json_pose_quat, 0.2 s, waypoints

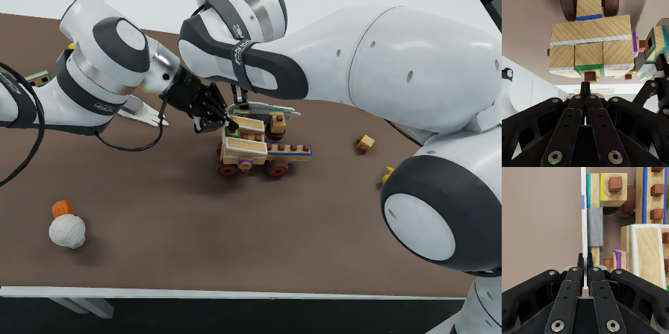R 561 -79 118, 1 -29 -96, -100 -5 1, 5. L 454 -48 163, -9 -80 -59, 99 -11 -1, 0. Camera 8 11 714, 52 -15 -84, -2 -99 16
{"right": {"position": [0.561, -0.079, 0.118], "rotation": [0.103, 0.716, -0.682, 0.103], "gripper": 0.005}, "left": {"position": [0.454, -0.048, 0.163], "rotation": [0.299, 0.665, 0.595, -0.339], "gripper": 0.000}}

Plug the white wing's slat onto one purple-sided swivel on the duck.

{"right": {"position": [0.557, -0.082, 0.121], "rotation": [0.110, 0.720, -0.675, 0.112], "gripper": 0.000}, "left": {"position": [0.454, -0.042, 0.133], "rotation": [0.288, 0.670, 0.600, -0.328]}}
